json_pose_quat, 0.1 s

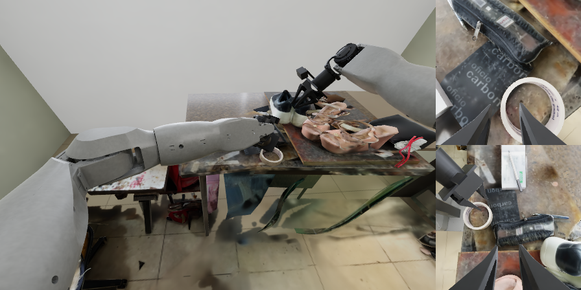R 754 -274 211, -2 57 -82, 100 3 0, 27. L 667 -159 58, 46 -34 -82, -58 -81 1, 35. Base. Head 0 45. Camera 157 59 562, 71 -2 -70, -1 -100 2
{"right": {"position": [0.754, -0.274, 0.211], "rotation": [0.216, -0.664, -0.685, -0.208], "gripper": 0.027}, "left": {"position": [0.667, -0.159, 0.058], "rotation": [0.095, 0.908, -0.291, 0.285], "gripper": 0.035}, "base": [0.000, 0.000, 0.000], "head": [0.000, 0.781]}

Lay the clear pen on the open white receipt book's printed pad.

{"right": {"rotation": [0.217, -0.664, -0.684, -0.209], "gripper": 0.028}, "left": {"position": [0.668, -0.154, 0.083], "rotation": [0.092, 0.908, -0.287, 0.291], "gripper": 0.036}}
